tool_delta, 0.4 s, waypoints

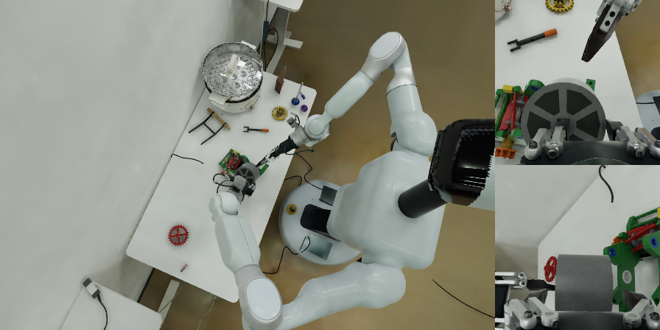R 50 1125 273, -77 50 -38, 32 83 45, 90. L 8 1135 198, 31 84 45, 86 -5 -50, 43. Camera 1336, 0 97 23, 100 0 0

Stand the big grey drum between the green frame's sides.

R512500561501498501501 L500500500500500500457
